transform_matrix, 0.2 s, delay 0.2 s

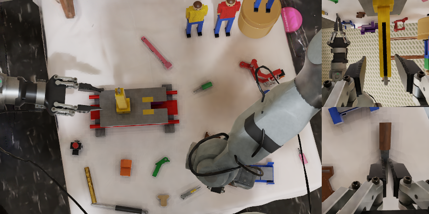R 208 -149 16, -4 -9 -100, -85 52 -1, 9. L 450 96 162, -27 -92 -28, 96 -27 -3, 38. Camera 107 33 1359, 23 -6 -97, -25 -97 0
right matrix: -0.518 -0.855 -0.041 0.208 -0.850 0.519 -0.087 -0.149 0.096 -0.011 -0.995 0.016; gripper: 0.009
left matrix: 0.050 0.962 -0.268 0.450 0.278 -0.271 -0.922 0.096 -0.959 -0.029 -0.281 0.162; gripper: 0.038

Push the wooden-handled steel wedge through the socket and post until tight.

right matrix: -0.521 -0.853 -0.038 0.210 -0.848 0.522 -0.088 -0.151 0.095 -0.014 -0.995 0.017; gripper: 0.000
left matrix: 0.051 0.962 -0.268 0.450 0.277 -0.271 -0.922 0.096 -0.960 -0.027 -0.280 0.162
